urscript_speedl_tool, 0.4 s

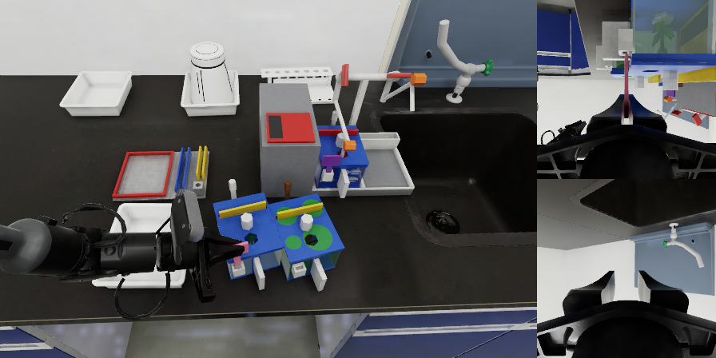R 436 309 183, 56 43 71, -79 1 61, 26. L -44 472 257, 88 39 28, -31 0 95, 4. Camera 604, 2 75 66, 100 -3 0

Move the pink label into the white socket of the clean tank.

speedl(in_tool([0.000, 0.000, 0.000, 0.00, 0.00, 0.00]), a=5) # right
rq_move(179) # right
speedl(in_tool([0.005, -0.001, 0.005, 0.00, 0.00, 0.00]), a=5) # left
rq_move(255) # left
